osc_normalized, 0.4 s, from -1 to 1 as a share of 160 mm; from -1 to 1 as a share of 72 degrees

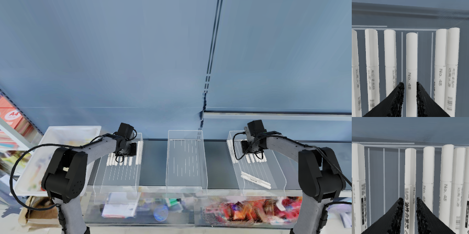R 444 -328 24, 34 1 -94, 5 -100 1, 20. L 422 293 22, 34 -3 -94, 5 -100 4, 19. Camera -67 38 890, 65 1 -76, 1 -100 -1

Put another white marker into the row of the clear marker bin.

[-0.190, 0.015, 0.176, 0.046, -0.017, 0.096, 0.59, -0.034, 0.006, 0.273, -0.006, -0.043, 0.000, 0.59]
